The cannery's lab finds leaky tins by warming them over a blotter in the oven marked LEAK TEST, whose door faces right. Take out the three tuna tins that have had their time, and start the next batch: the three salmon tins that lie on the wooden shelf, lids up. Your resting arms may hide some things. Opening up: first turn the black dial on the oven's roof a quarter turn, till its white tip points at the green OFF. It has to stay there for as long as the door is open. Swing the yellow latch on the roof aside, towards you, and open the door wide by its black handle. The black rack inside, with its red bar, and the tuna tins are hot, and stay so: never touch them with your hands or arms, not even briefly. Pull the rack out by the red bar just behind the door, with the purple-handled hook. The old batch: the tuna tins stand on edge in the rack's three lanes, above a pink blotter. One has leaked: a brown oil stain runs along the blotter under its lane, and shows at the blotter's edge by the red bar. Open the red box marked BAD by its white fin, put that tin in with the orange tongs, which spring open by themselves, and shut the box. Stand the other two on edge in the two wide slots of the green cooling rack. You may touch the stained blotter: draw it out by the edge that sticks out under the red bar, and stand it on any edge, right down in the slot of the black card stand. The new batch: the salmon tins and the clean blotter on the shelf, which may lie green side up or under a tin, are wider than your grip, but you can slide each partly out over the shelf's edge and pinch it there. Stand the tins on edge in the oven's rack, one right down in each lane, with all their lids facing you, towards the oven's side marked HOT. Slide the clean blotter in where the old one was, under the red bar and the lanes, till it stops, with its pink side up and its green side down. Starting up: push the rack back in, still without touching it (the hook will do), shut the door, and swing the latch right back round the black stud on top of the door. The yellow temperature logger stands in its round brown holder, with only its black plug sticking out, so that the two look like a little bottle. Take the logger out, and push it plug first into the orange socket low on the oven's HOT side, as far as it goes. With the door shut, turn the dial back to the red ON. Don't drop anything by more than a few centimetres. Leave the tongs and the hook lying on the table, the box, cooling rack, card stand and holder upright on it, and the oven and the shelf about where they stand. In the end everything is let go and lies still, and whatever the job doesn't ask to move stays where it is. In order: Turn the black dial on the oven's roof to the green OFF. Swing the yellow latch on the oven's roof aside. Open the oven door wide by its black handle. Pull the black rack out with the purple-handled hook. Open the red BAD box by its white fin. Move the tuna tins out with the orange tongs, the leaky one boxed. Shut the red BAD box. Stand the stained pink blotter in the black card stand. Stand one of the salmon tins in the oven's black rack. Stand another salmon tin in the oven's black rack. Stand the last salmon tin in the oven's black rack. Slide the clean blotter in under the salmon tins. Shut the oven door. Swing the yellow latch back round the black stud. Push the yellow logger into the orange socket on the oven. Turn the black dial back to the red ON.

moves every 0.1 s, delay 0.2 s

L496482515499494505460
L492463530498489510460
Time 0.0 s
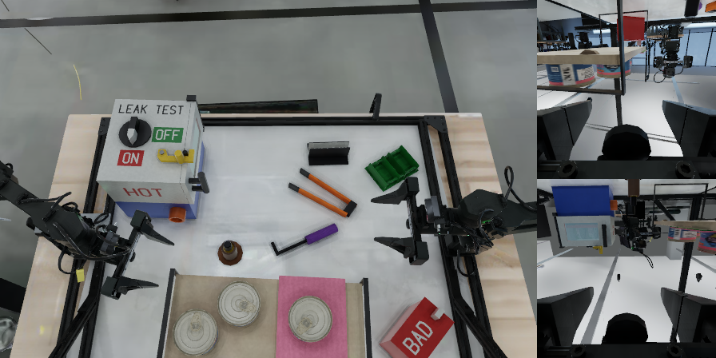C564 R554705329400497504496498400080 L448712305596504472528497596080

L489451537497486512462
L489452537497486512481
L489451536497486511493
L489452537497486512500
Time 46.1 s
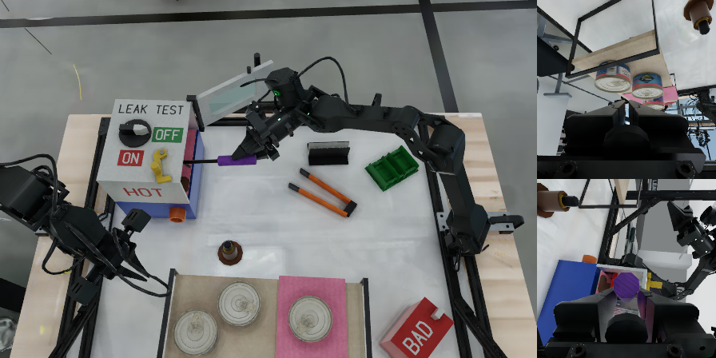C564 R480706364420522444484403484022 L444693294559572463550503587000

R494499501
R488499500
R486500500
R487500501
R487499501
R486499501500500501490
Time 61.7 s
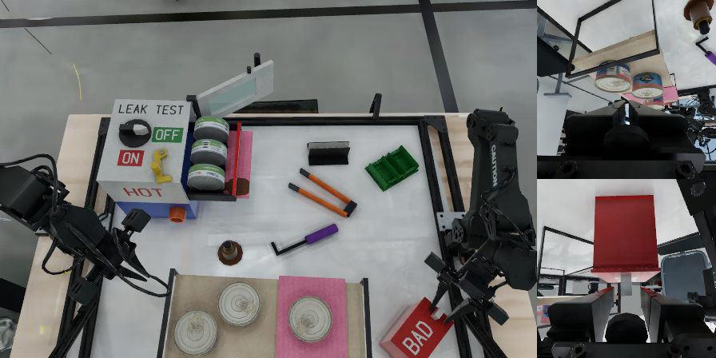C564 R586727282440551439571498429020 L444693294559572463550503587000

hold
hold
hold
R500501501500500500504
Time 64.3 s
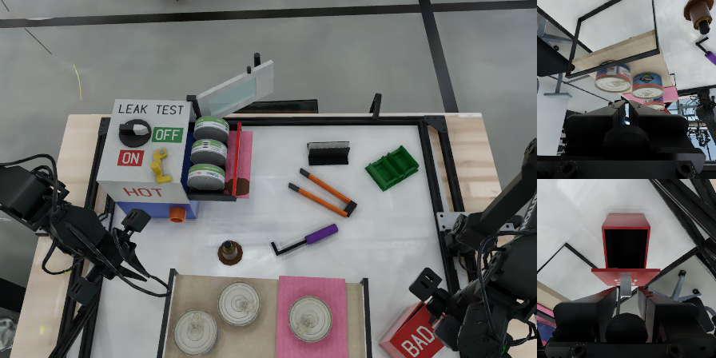C564 R579712275481596481571500430022 L444693294559572463550503587000

hold
R499499499495500505500
R499499499490500510500
R499499499487500513500
R499498499487500513500
R499498499487501513500
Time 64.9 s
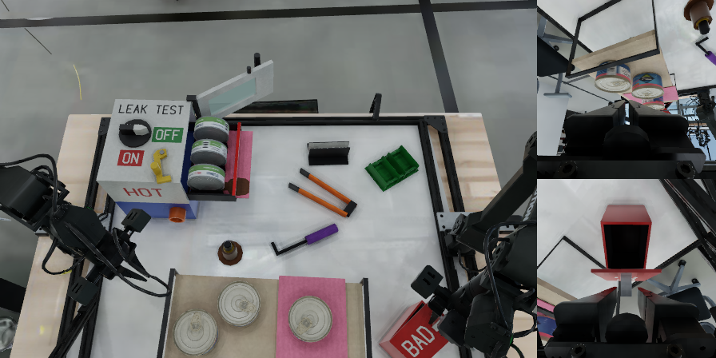C564 R579712275471591471571500430022 L444693294559572463550503587000

R500498499487501513500
R500498499487500513500
R499497500487500513500
R499498500487500512500
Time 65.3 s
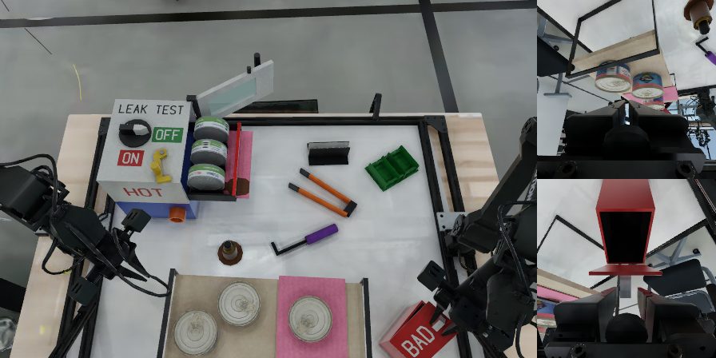C564 R579711274456578455571500429022 L444693294559572463550503587000

R499497500487500513500
R499498500487500513500
R499497500487501513500
R499498500492501508486
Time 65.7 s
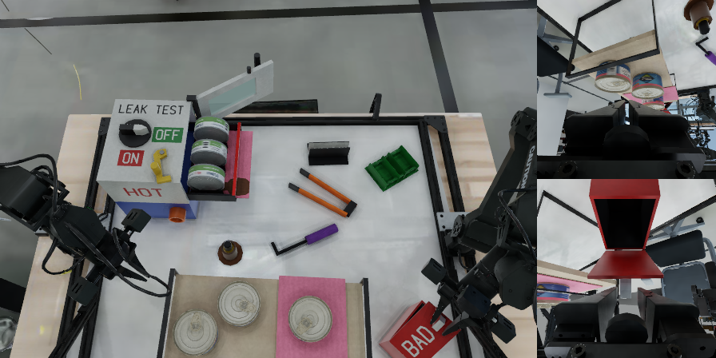C564 R579710274444559442571499430022 L444693294559572463550503587000

R500499500498500503486
R500500500500500500493
hold
hold
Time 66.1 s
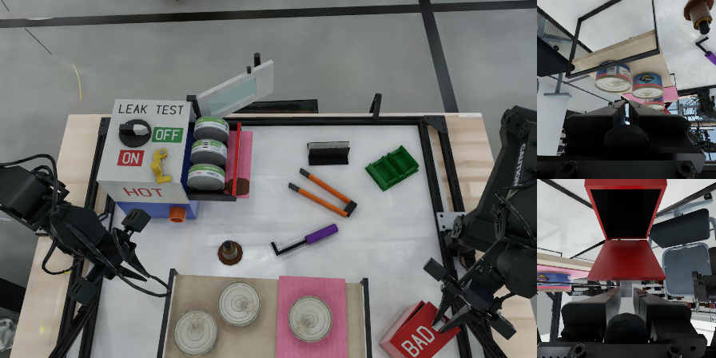C564 R579709274439551439570500429012 L444693294559572463550503587000

hold
R495496495506500494504
R490493490512500488500
R489490489512499488500
R491494489511499490500
R492496491510500490500
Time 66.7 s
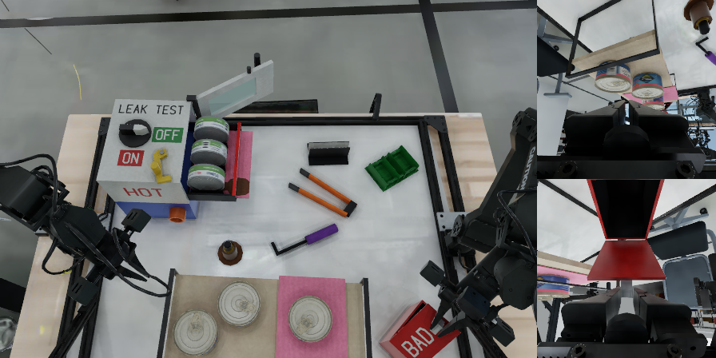C564 R576707271446565446570499429012 L444693294559572463550503587000

R491497491510500490500
R490497491510500490500
R492497491510500490500
R492498491509499491500
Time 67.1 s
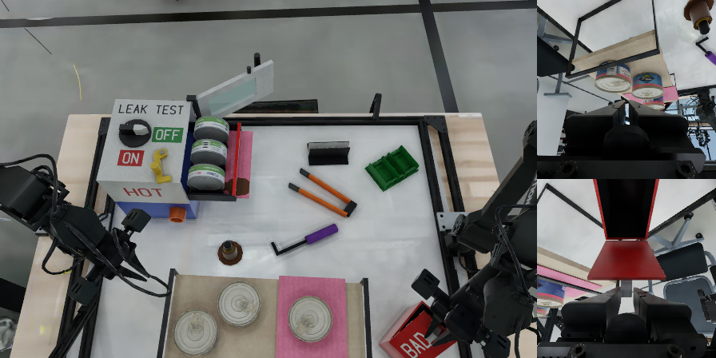C564 R572706268456578456570500429012 L444693294559572463550503587000

R492500492508499492500
R493500492508500493500
R494500493507500493500
R495500494506500494500
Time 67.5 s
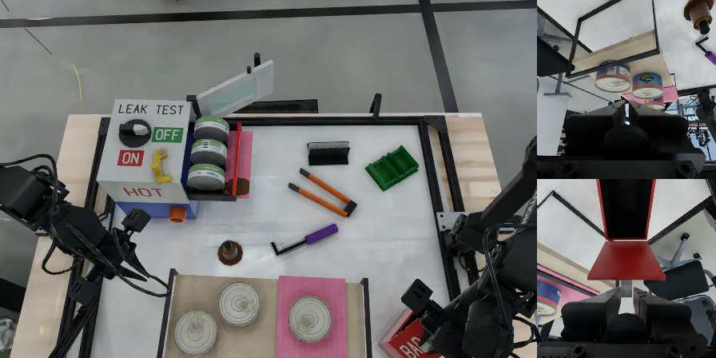C564 R569705264466588466571500429012 L444693294559572463550503587000

R495501496506500494500
R495501495506500495500
R496501495505500495500
R496501496504500496500
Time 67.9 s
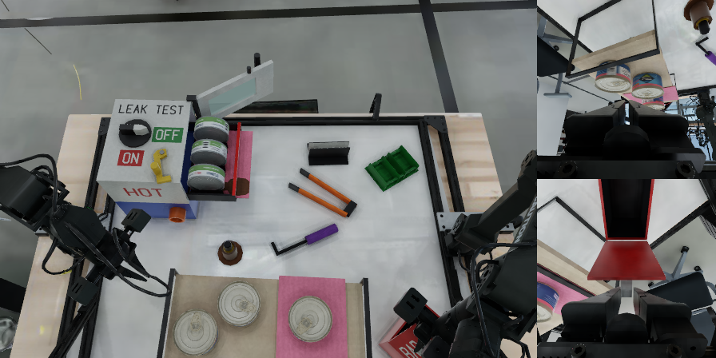C564 R567705262473593474570500429012 L444693294559572463550503587000

R496501497504500496500
R498501497503499497500
R497501497503500497500
R497501497503500497500
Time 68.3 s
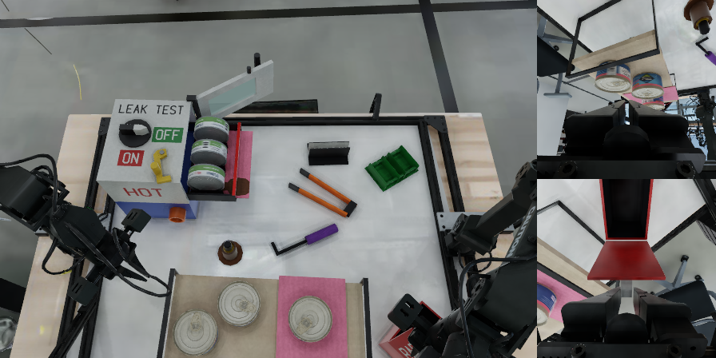C564 R565706261478595478570500429012 L444693294559572463550503587000

R497502497504500496500
R497502497504500496500
R497502496504500496500
R497502497504500496500
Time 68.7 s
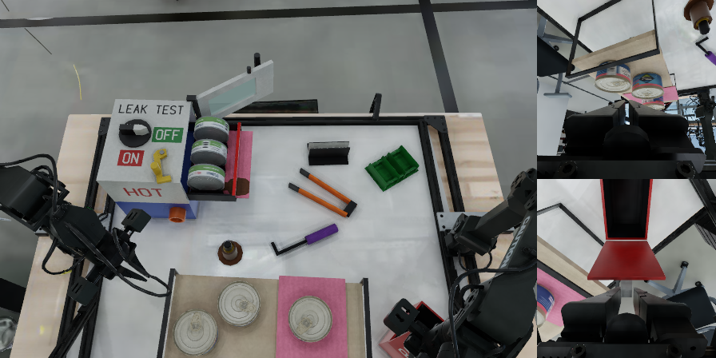C564 R564706259482597483570500429012 L444693294559572463550503587000

R498502497504500496500
R497502497504499497500
R498502497503499497500
R499501499501500499514
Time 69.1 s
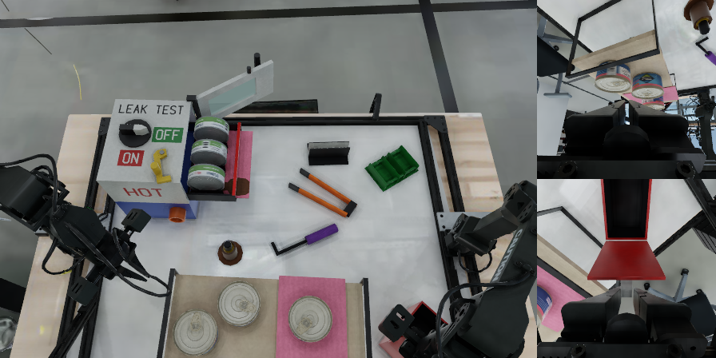C564 R563706258487598488570500429012 L444693294559572463550503587000

R500501500500500500513
R500501500500500500509
hold
hold
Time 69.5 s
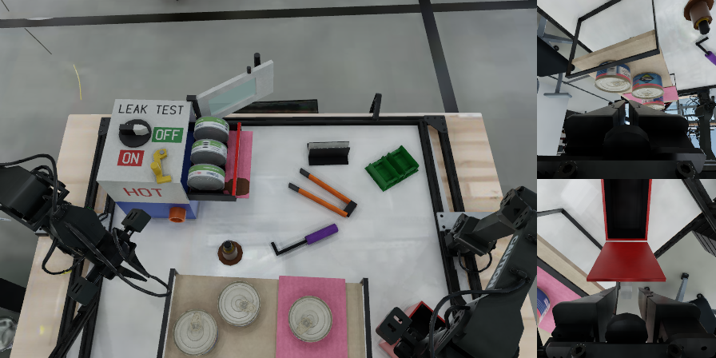C564 R562707258488599489571501429024 L444693294559572463550503587000

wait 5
R501489501499499503500
R501479501497499507500
R509476508495499510500
R515480516495498512500
R519482519494498513500
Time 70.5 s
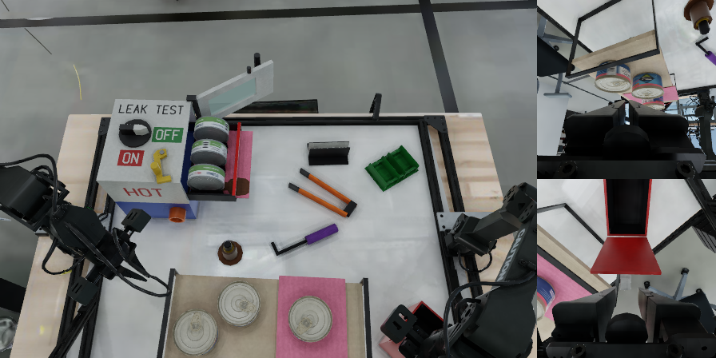C564 R564700259481597485572503430024 L444693294559572463550503587000

R519483520494498513500
R511490512497499507500
R503497504
hold
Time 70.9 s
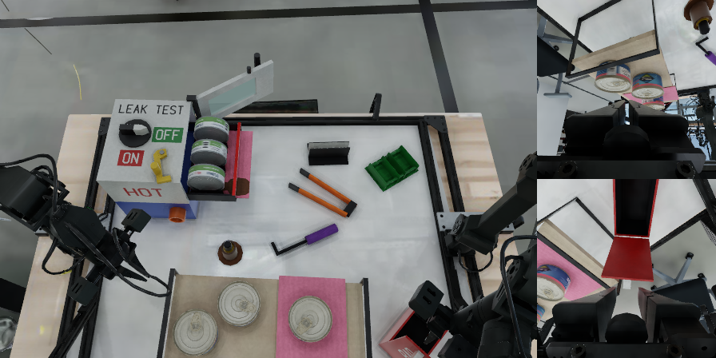C564 R571693266466591477573510432023 L444693294559572463550503587000

hold
hold
R501501500500500501500
R504501502499500502500
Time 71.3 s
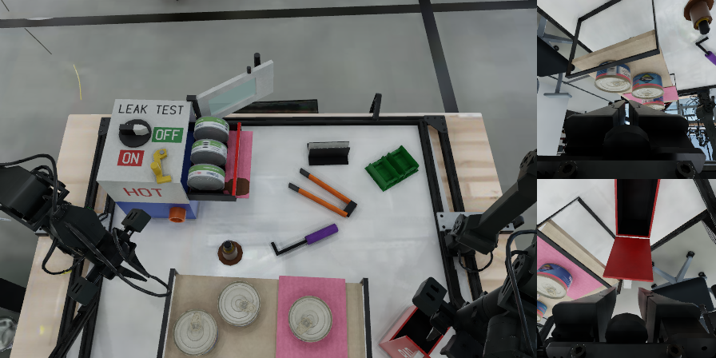C564 R571693266466591477573510432024 L444693294559572463550503587000

R509502506498500504500
R512503509496500505500
R514506512495500507500
R516509514493499508500
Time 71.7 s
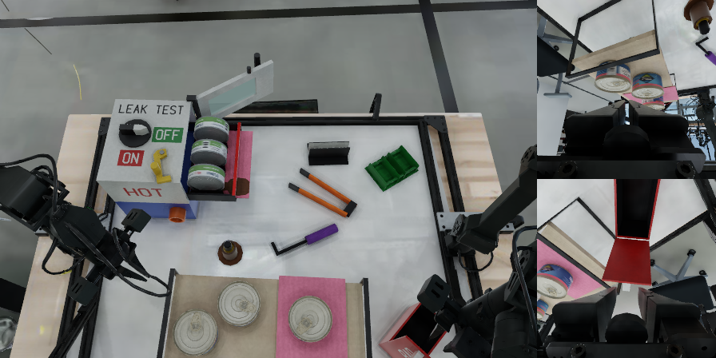C564 R574694268462589475572511432024 L444693294559572463550503587000

R517512515492499509500
R517515517491500509500
R516518517490500509500
R515522517489500508500
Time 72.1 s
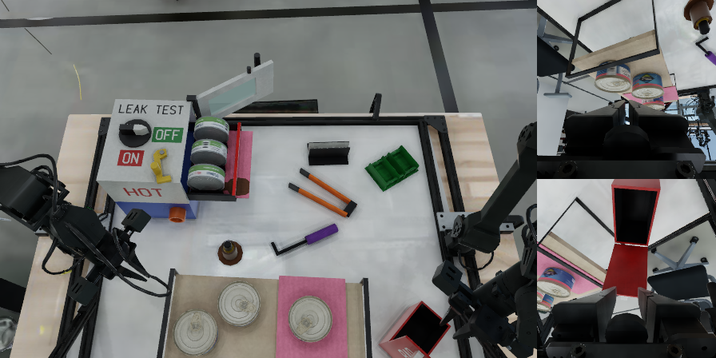C564 R580698274452581465572513431024 L444693294559572463550503587000

R512525516489500507500
R510527513489500507500
R508528511488500506500
R507528509488500505500
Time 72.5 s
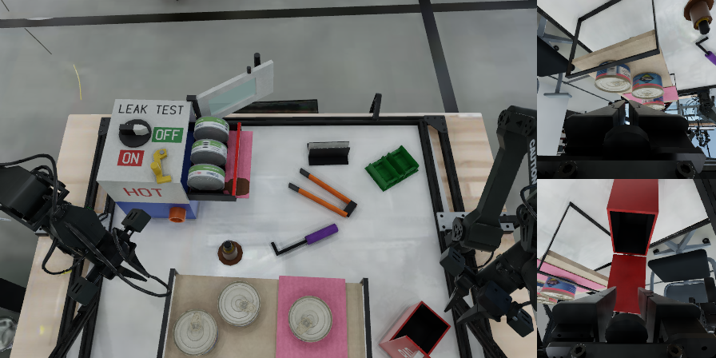C564 R586707281444569453571510430024 L444693294559572463550503587000

R505527506489500504500
R504524504490500503500
R503520502492500502500
R502516501494500501500
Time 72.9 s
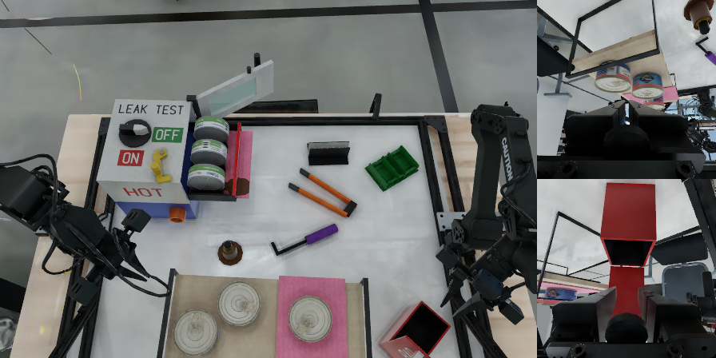C564 R588718283440557443570503429024 L444693294559572463550503587000

R501509500496500501500
R500504500
hold
hold
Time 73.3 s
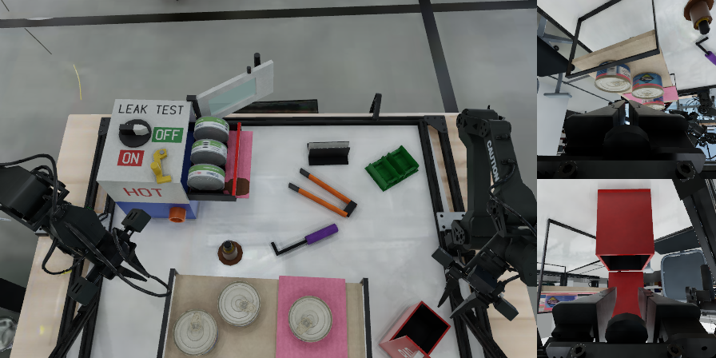C564 R588721284440551439571499429024 L444693294559572463550503587000

hold
hold
R499502500
R499505499
R498505498
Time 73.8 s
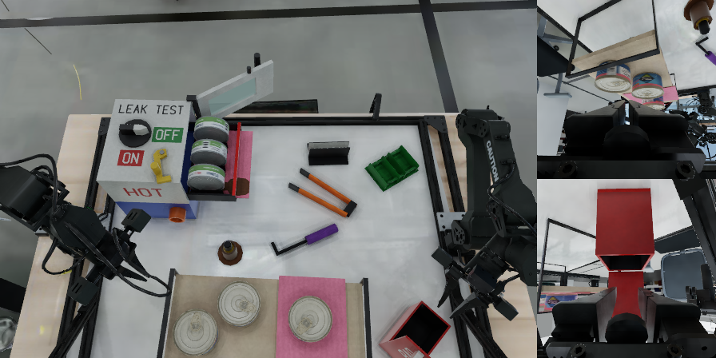C564 R588721284440551439570498429024 L444693294559572463550503587000

R498505498
R498505498
R499504499
R499504499
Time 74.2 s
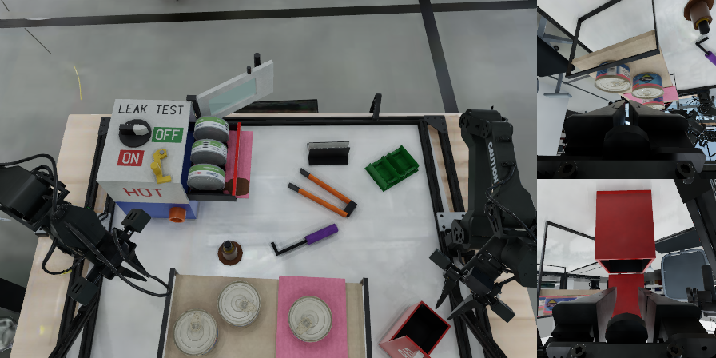C564 R588723283440551439570498429024 L444693294559572463550503587000

R499505499
R498505498
R498505498
R498504499
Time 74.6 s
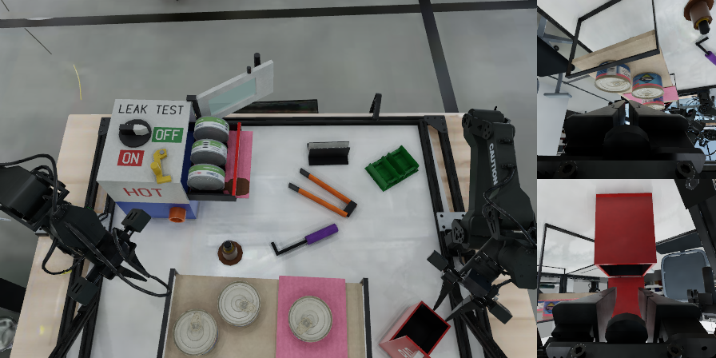C564 R587725282440551439570498429024 L444693294559572463550503587000

R498504499
R499503499
R500502499500499500484
R500501500500499500484
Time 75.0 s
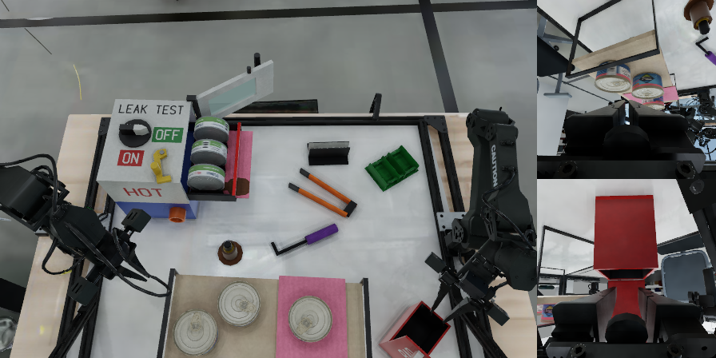C564 R586727282439551439570498429024 L444693294559572463550503587000

R500501500500500500491
hold
hold
hold
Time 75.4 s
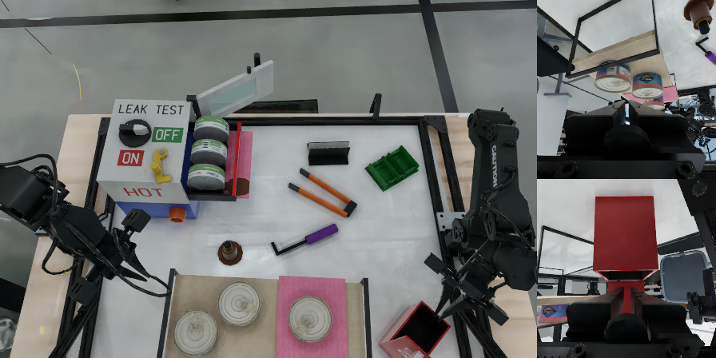C564 R586727282440551438571498429005 L444693294559572463550503587000

hold
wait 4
R500500500501500500523
R500500500500500500523
R500500500500500500514
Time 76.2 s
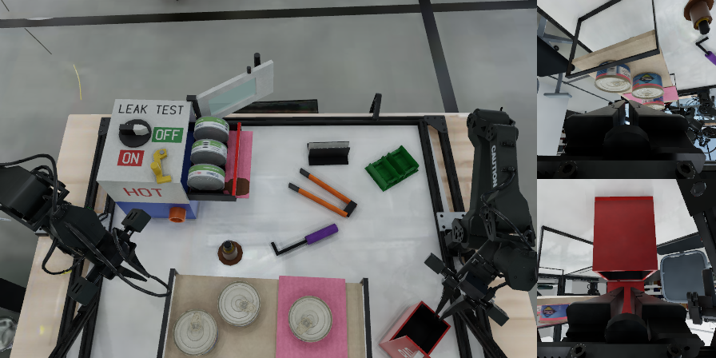C564 R586727282440551439571499429014 L444693294559572463550503587000

hold
hold
hold
hold
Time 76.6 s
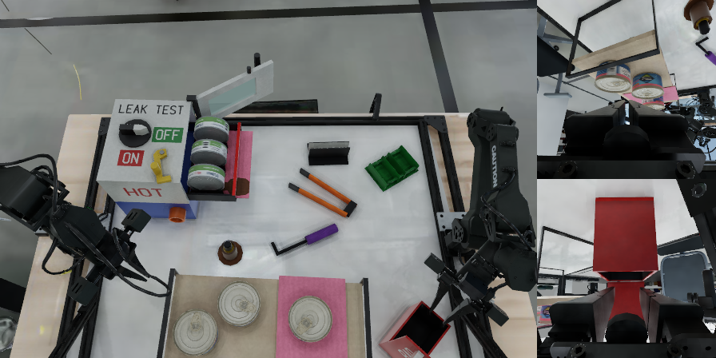C564 R586727282440551439571499429028 L444693294559572463550503587000

R498481512
R495464525
R488465531501499500540
R489478521500499501540
R488485518501499501532
R489485518500500501512
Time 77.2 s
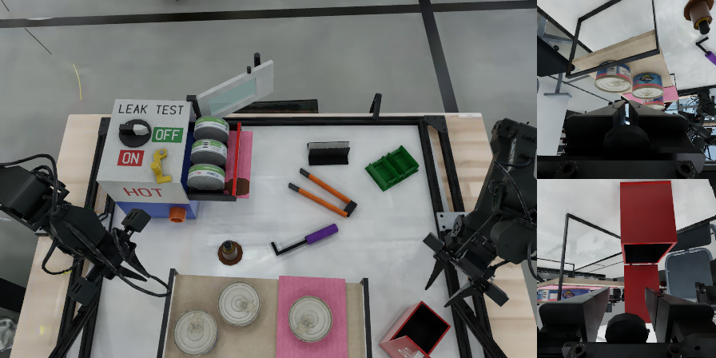C564 R583716291440552439572500430060 L444693294559572463550503587000

R486482521501499500500
R488485517501498501500
R482477526
R477472533
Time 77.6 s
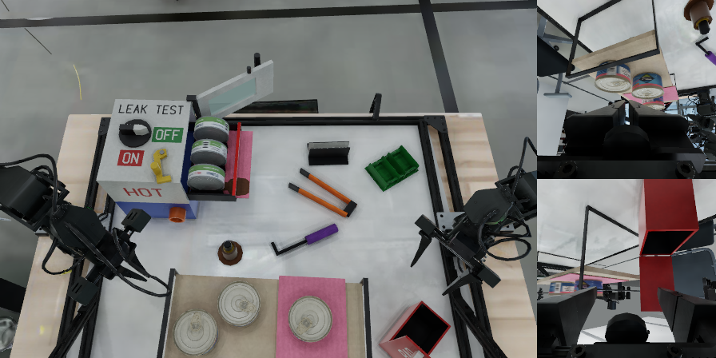C564 R578709299440552440571501429072 L444693294559572463550503587000

R472465540500499502500
R484479524515487516500
R495494507529476529500
R500501500536470535500
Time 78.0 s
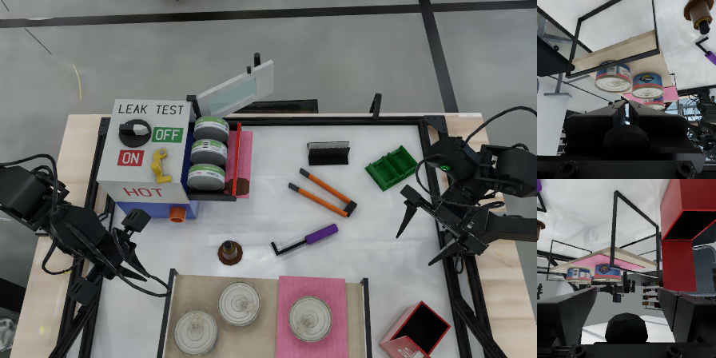C564 R569700312440553440574507433072 L444693294559572463550503587000

R500500500536469536500
R500501500521482521500
R500501500507494507500
hold
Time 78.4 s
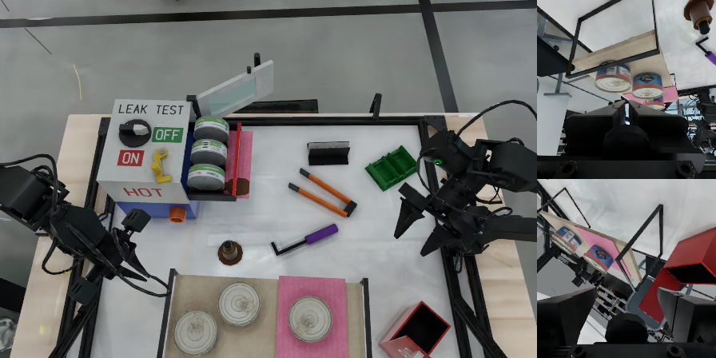C564 R569700311440553440575564481072 L444693294559572463550503587000

hold
hold
hold
R499501501502499500500
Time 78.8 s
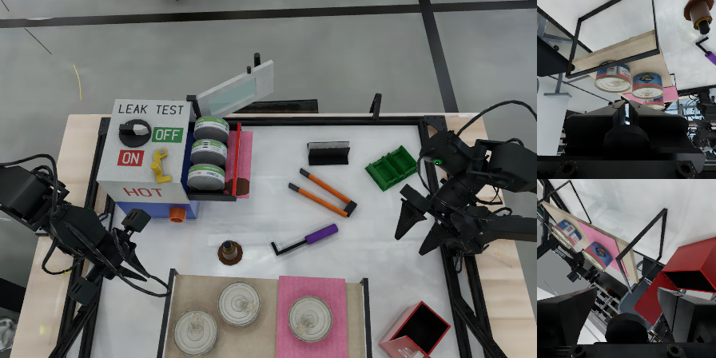C564 R569700311440553440576562479072 L444693294559572463550503587000

R493505507506499501500
R485510515512498502500
R478516524518497503500
R472522531523496502500
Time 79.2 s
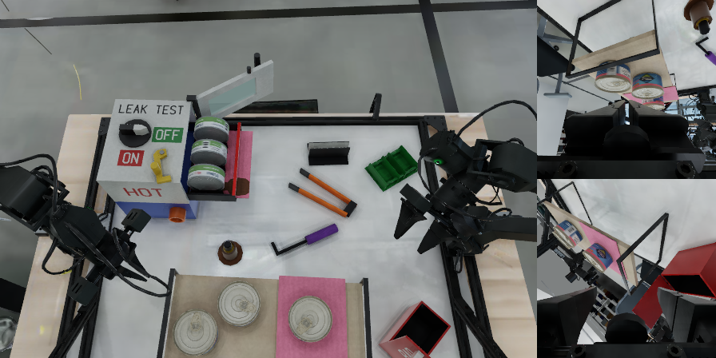C564 R567701314439556443574565485072 L444693294559572463550503587000

R469527536527495502500
R466531541530493501500
R465534545532491500500
R466536547534489499500
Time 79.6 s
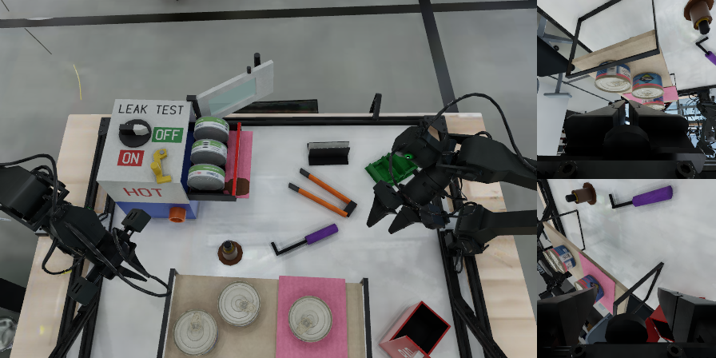C564 R554713327443573461574566514072 L444693294559572463550503587000

R468539547534488497500
R470539547534487495500
R474539544532487493500
R478537541530487492500
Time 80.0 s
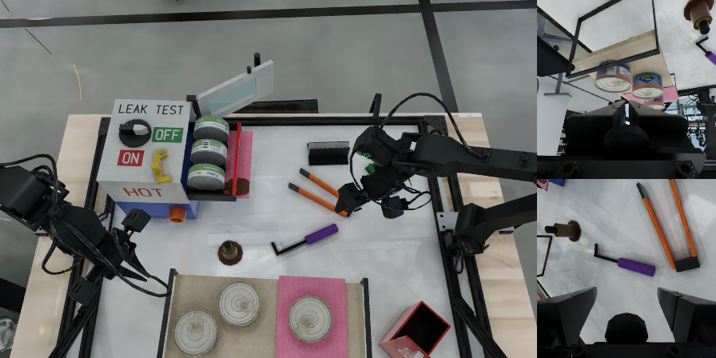C564 R542729346451586489570547554072 L444693294559572463550503587000

R482533537526488491500
R486529531523490492500
R489524524518491493500
R493518518514493494500
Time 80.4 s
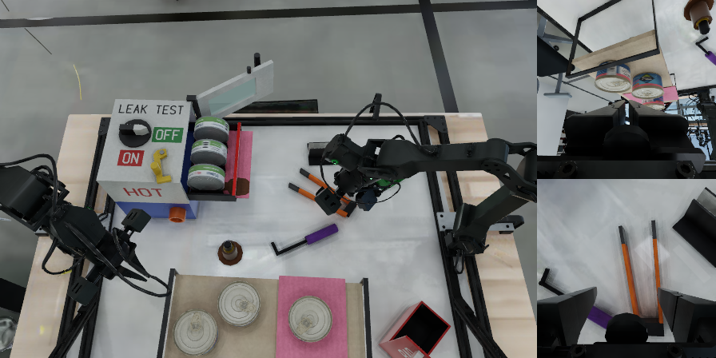C564 R535743361461591514561514578072 L444693294559572463550503587000

R496510511508496496500
R498504504503499498500
hold
hold
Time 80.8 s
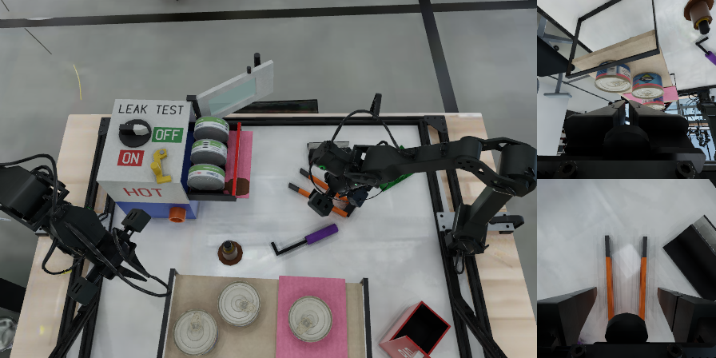C564 R533748366465591523556500583072 L444693294559572463550503587000

hold
hold
R500503500
R500505500
R500507500
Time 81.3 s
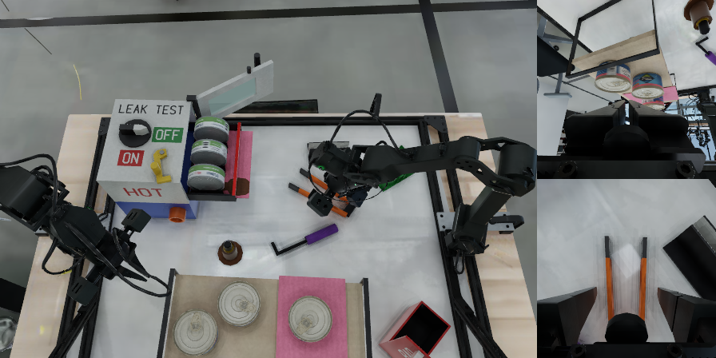C564 R533749366465591523557500582072 L444693294559572463550503587000

R500507500
R500506500
R500506499
R501505500
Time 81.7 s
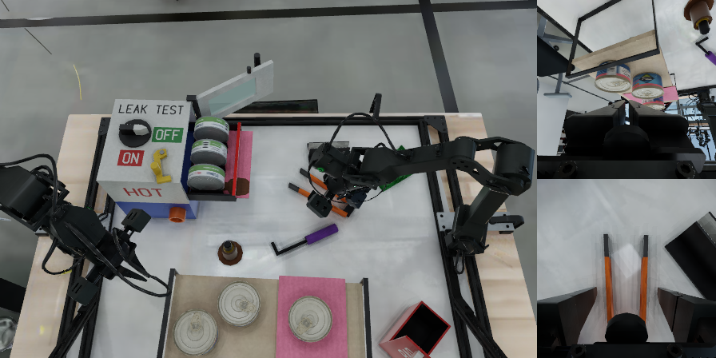C564 R533751366465591523557500582072 L444693294559572463550503587000

R501504499
R500504499
R500505500
R501506500
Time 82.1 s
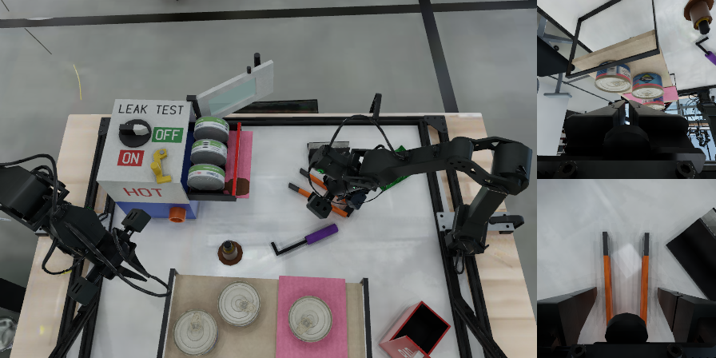C564 R533753365465591523557500582072 L444693294559572463550503587000

R501506500
R500505499
R500506499
R500505500
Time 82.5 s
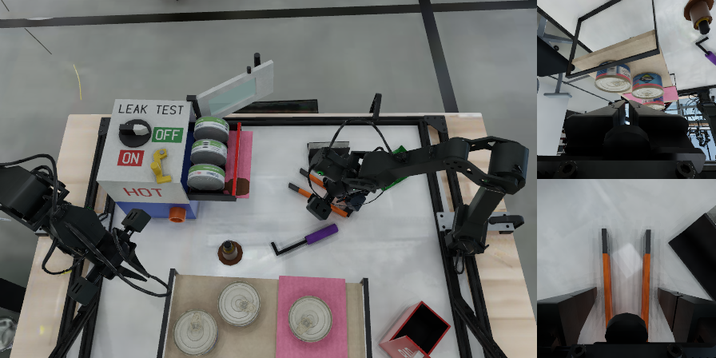C564 R533755365465591523557500582072 L444693294559572463550503587000

R501503500500500500460
R500501500500500500460
R500500500500500500460
R500500500500500500461
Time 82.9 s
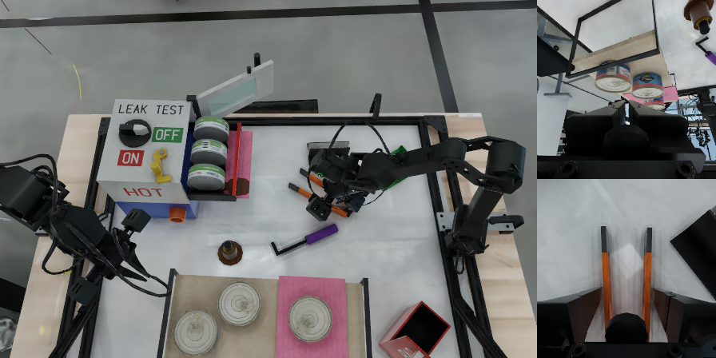C564 R533756365465591523557500582040 L444693294559572463550503587000

R500500500500500500470
R500500500500500501470
R500500500500500500470
hold
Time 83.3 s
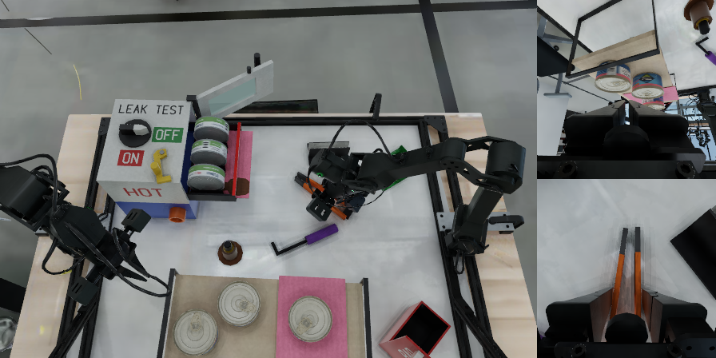C564 R533756365465591523557500582032 L444693294559572463550503587000

hold
hold
hold
hold
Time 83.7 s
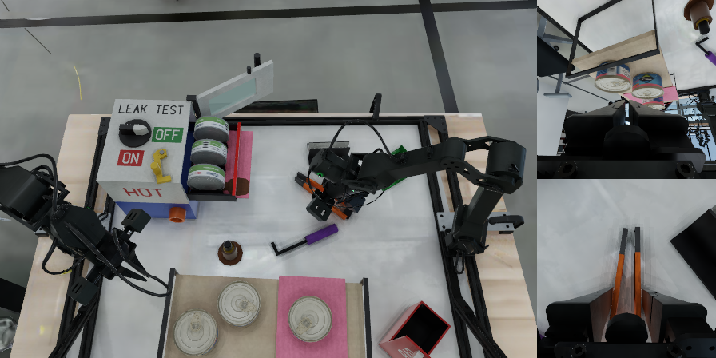C564 R533756365465591523557500582032 L444693294559572463550503587000

hold
R498480500
R497460499500501501490
R486452498498505504490
R477456497496508506490
R470458497495510507490
R470459497495510507490
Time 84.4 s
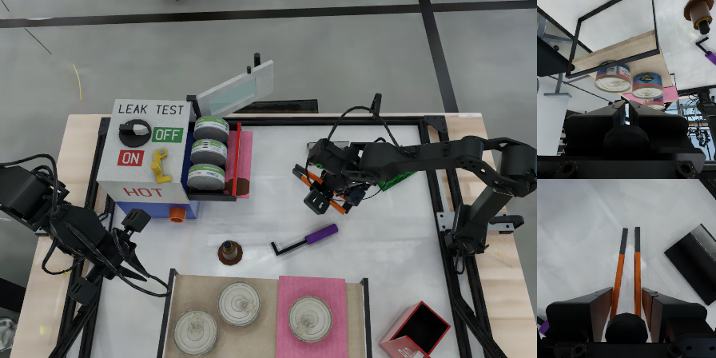C564 R528740365463590523561505579032 L444693294559572463550503587000

R482476498487527510490
R494492499479543513490
R500501500475551514490
R500500500475551514490
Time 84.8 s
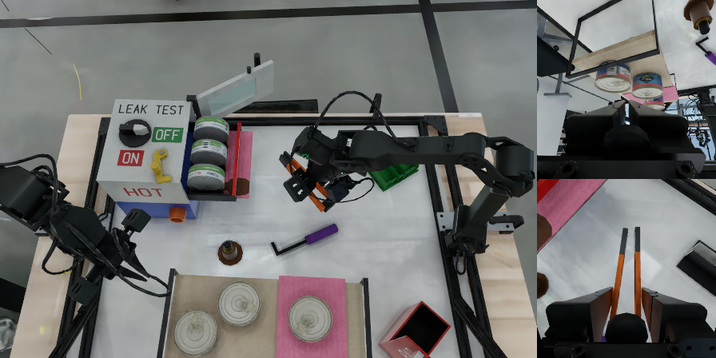C564 R520730364459589523583525549032 L444693294559572463550503587000

R501501500475551514490
R499500500474552514490
R500500500475551514490
R500499500475551514490
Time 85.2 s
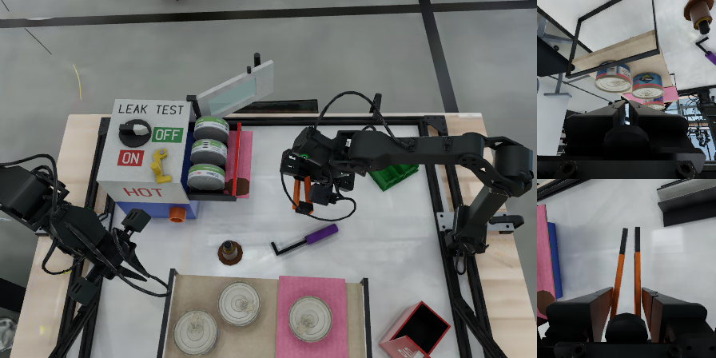C564 R519730364460589523585546473032 L444693294559572463550503587000

R500500500475551514490
R500500500475551514490
R500500500485530509490
R500500500495510503490
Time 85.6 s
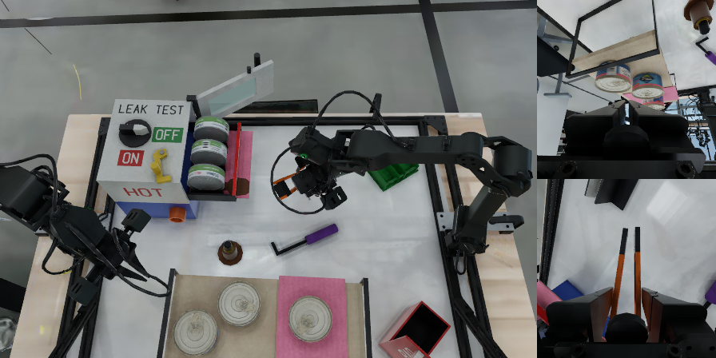C564 R519729364460589523532538413032 L444693294559572463550503587000

hold
hold
hold
hold
